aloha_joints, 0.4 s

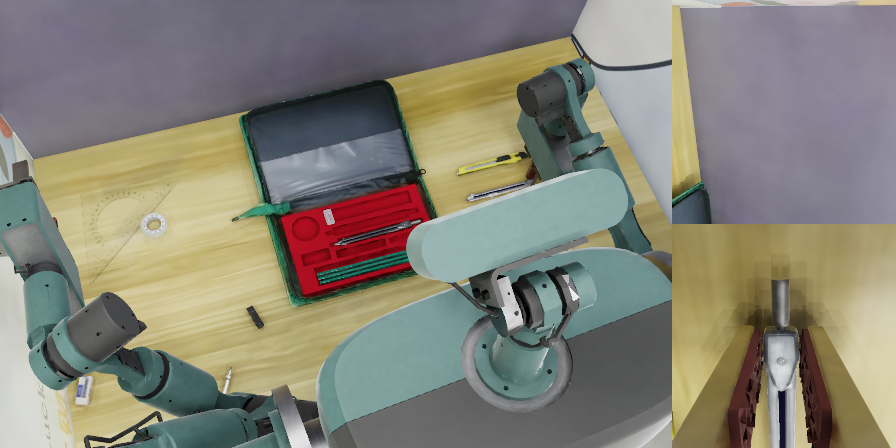R joints 133 -105 86 78 -10 -117 -77, 409 -360 18, 0 0 -100, -100 9 0, 13. L joints -106 -127 115 -157 40 97 -65, 456 391 338, 94 0 -35, 35 0 94, 86. Camera -129 213 1196, 43 -16 -89, -35 -94 0
[-1.858, -2.209, 2.003, -2.744, 0.706, 1.699, -1.132, 1.00, 2.329, -1.836, 1.503, 1.365, -0.178, -2.045, -1.349, 0.15]

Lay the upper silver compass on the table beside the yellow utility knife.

[-1.858, -2.209, 2.003, -2.744, 0.706, 1.699, -1.132, 1.00, 2.329, -1.836, 1.503, 1.364, -0.178, -2.045, -1.349, 0.33]
